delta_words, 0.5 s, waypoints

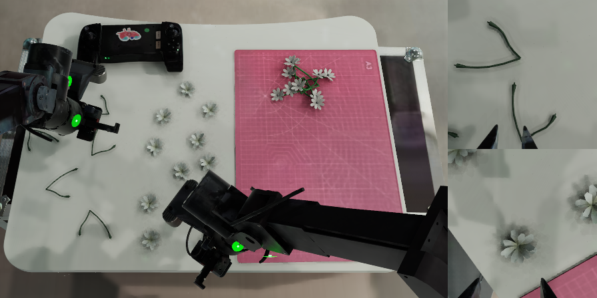R 0 792 198, -22 97 13, 55 1 84, 42. L -241 789 412, 10 94 32, 95 0 -30, 17. Camera 845, 1 91 42, 100 -1 0

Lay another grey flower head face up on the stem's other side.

R left 4 up 3 away 5 tipaway 1 tipleft 1 open 1 L right 0 tipaway 0 open 1
